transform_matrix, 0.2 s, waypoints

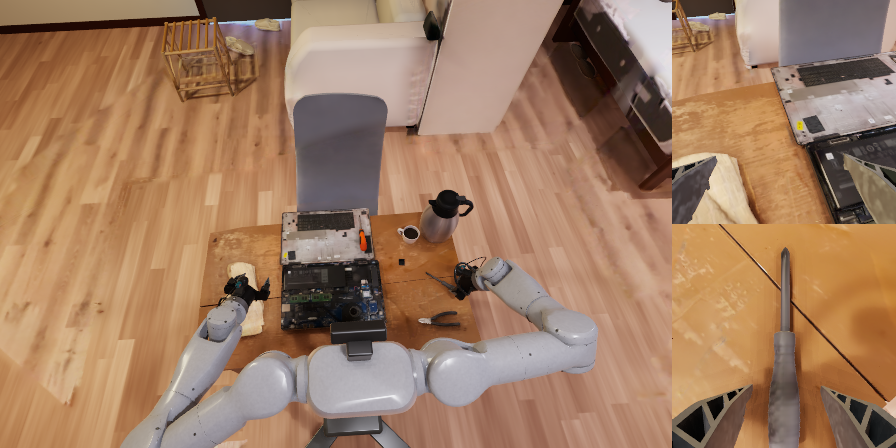R 334 -402 30, 22 27 -94, 76 -65 -1, 43. L 358 309 165, 80 -19 -57, -23 -97 0, 83. Camera -90 40 1285, 50 -1 -87, -6 -100 -2
right matrix: 0.606 0.763 0.224 0.334 0.713 -0.646 0.274 -0.402 0.354 -0.006 -0.935 0.030; gripper: 0.043
left matrix: 0.553 -0.232 0.801 0.358 -0.132 -0.973 -0.191 0.309 0.823 0.000 -0.568 0.165; gripper: 0.083

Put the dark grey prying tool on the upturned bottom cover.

right matrix: 0.605 0.767 0.215 0.332 0.718 -0.642 0.269 -0.403 0.344 -0.009 -0.939 0.019; gripper: 0.044
